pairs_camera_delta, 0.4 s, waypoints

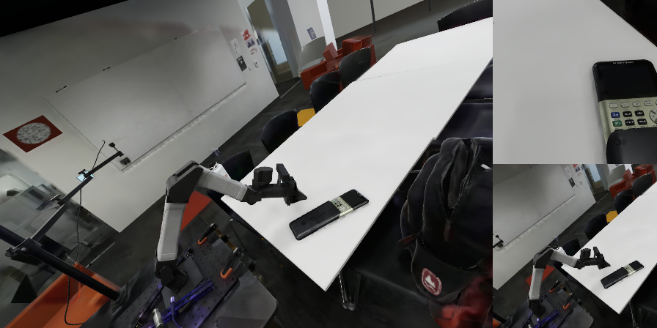R 239 141 755, 99 -2 11, 10 46 -88, 0. Camera 618, -47 -76 -45

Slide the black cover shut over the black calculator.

position x=+20 y=+18 z=+4 rotation rx=-0.4 ry=-0.1 rz=+1.0
